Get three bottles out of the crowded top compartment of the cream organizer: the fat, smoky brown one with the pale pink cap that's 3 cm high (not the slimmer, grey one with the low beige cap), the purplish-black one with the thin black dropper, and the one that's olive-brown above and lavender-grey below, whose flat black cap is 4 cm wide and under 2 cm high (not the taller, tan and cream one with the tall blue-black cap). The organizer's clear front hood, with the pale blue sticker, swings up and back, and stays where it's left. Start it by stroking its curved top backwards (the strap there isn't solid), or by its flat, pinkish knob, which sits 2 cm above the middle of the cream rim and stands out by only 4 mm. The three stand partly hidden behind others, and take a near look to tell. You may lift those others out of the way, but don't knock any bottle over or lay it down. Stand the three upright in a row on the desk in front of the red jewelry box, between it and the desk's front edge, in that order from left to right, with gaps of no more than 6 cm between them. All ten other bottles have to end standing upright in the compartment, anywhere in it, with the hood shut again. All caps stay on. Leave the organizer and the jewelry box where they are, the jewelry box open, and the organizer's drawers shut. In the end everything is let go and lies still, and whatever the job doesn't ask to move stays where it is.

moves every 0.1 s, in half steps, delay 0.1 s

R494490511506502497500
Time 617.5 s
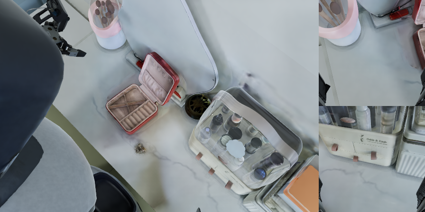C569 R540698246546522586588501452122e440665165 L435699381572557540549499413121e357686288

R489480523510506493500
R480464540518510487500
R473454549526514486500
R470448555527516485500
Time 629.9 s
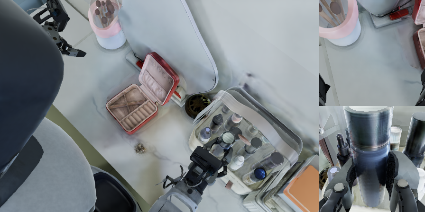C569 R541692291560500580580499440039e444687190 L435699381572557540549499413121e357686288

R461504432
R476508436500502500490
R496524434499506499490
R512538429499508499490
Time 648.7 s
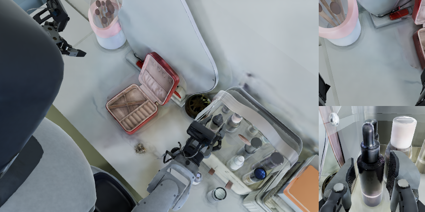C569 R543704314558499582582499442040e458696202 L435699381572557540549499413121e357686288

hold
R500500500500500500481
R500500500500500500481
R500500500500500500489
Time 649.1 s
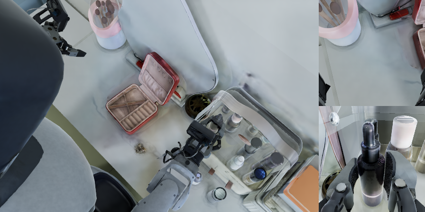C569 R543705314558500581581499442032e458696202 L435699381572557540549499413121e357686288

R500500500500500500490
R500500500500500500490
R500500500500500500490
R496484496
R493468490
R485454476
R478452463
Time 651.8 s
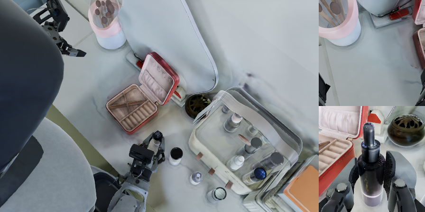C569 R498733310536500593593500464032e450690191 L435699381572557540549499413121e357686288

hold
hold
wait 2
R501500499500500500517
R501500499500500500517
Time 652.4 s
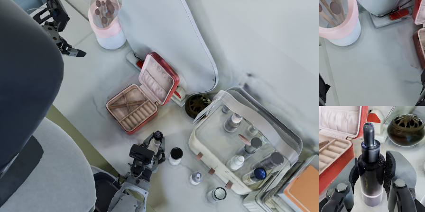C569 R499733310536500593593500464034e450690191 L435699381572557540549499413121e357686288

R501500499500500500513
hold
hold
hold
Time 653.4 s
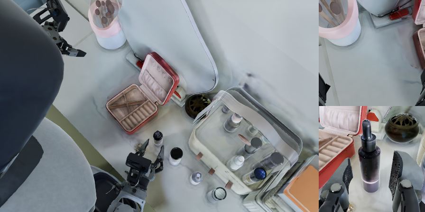C569 R496729300536500593593500464048e447685182 L435699381572557540549499413121e357686288

R513440436500506500500
R538434445499512499500
R557436455499516499500
R584440471501522499500
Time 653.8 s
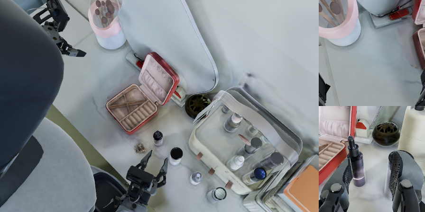C569 R503716289543500590590500457048e444678175 L435699381572557540549499413121e357686288

R600448482500526500500
R610452495501528499500
R612456505501526499500
R602468523501520499500
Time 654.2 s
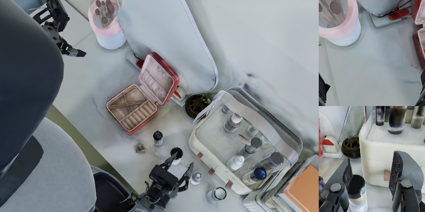C569 R524708287559502581581500441048e443680179 L435699381572557540549499413121e357686288

R592474536503516497500
R578484553501510499500
R566492561
R552492555
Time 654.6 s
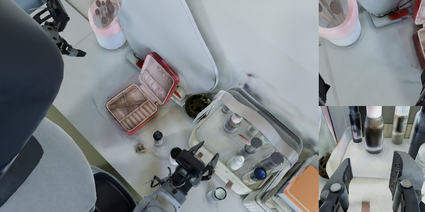C569 R539706297564501577577499436048e449689189 L435699381572557540549499413121e357686288

R541494544
R521496524
R507498507
hold
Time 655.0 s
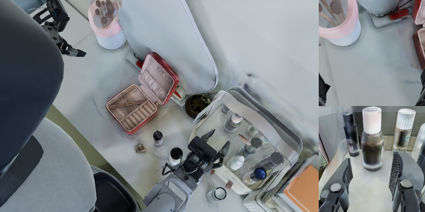C569 R544705302565500576576499435048e454694196 L435699381572557540549499413121e357686288

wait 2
R518500521
R537500543
R549494555
R552494558
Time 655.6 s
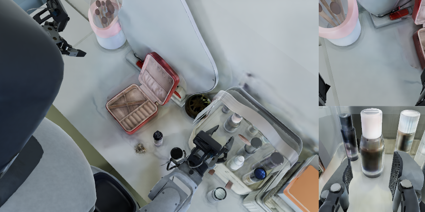C569 R550706308564501576576499436048e458696201 L435699381572557540549499413121e357686288

R541494547
R531496537
R515498518
R507498507
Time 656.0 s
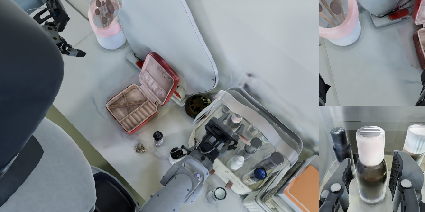C569 R557705316565500576576499435048e464698208 L435699381572557540549499413121e357686288

hold
hold
hold
hold
R500500500501502499482
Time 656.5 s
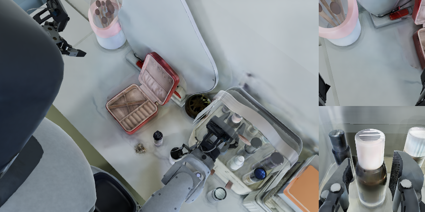C569 R557705316565500576576499435048e465699209 L435699381572557540549499413121e357686288

R500500500501502499482
R500500500500500500489
R500500500500500500491
R500500500500500500491
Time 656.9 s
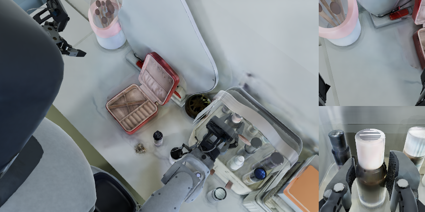C569 R557705316565500576576499435040e464698209 L435699381572557540549499413121e357686288

R500500500500500500491
R494486494
R490474490
R477466474
R466466463
R459470456
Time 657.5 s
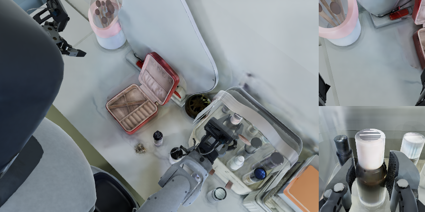C569 R553700311565500576576500435040e460697205 L435699381572557540549499413121e357686288

R458470455500502500490
R459470453
R459470453
R454476445
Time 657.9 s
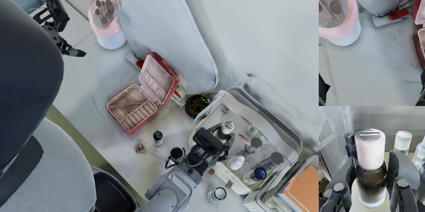C569 R545694302566500576576500434039e452692195 L435699381572557540549499413121e357686288

R448484436
R441492438
R437498442500496500490
R429502471500486500490
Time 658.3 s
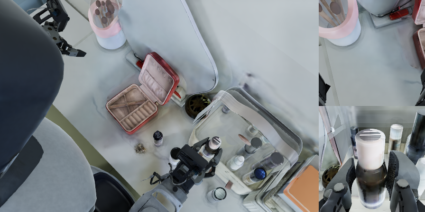C569 R533692290565500576576500435039e444684184 L435699381572557540549499413121e357686288

R425504498500478500490
R408504529500468500490
R392506545500460500490
R385508549501458499490
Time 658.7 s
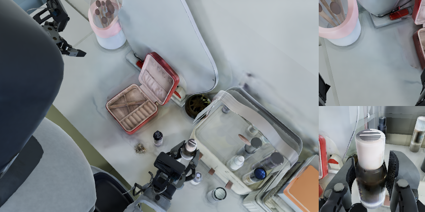C569 R515693294547500588588500453039e444678175 L435699381572557540549499413121e357686288

R385516549501456499490
R387524550500456500490
R389526550501456499490e533522504
R391536549501456499490
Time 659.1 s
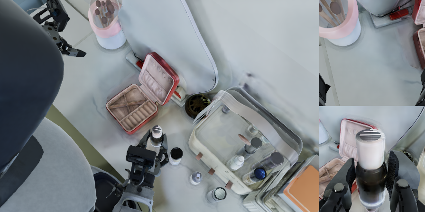C569 R492698304517500599599500483039e450681173 L435699381572557540549499413121e357686288

R397546546501458499490
R398554548501456499490
R401558550501456499490
R402558552501456499490
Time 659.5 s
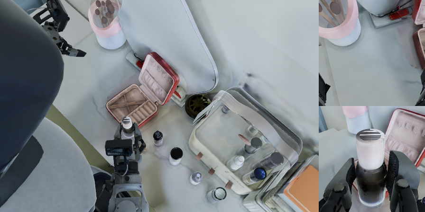C569 R470710314485500599599500515039e459688180 L435699381572557540549499413121e357686288

R404558553501456499490
R405558555501458499490
R404556556503458500490
R416550549501464501490
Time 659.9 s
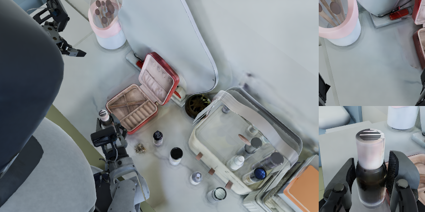C569 R450723324455500589589499545039e467696193 L435699381572557540549499413121e357686288

R433544544500470500490
R459540530501480499490
R479542518503490500490
R493526507
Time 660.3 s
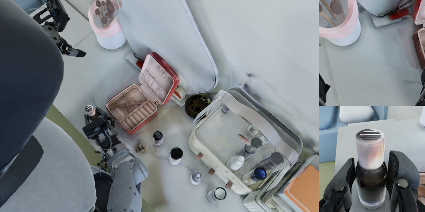C569 R441732329442500581581499558039e472699206 L435699381572557540549499413121e357686288

R499506504
hold
hold
hold
R499498501500500500516
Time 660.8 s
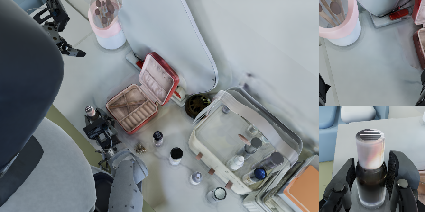C569 R441733330442500581581499558039e473699208 L435699381572557540549499413121e357686288

R499498501500500500516
R499500501500500500512
hold
hold
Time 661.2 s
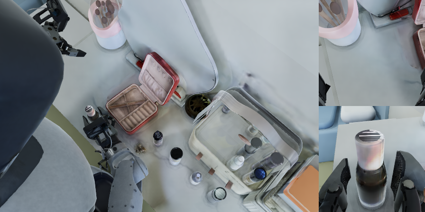C569 R441733330442500581581499558054e473699207 L435699381572557540549499413121e357686288

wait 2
R516492479
R528486458
R550484437499506499500
R563482424499512499500
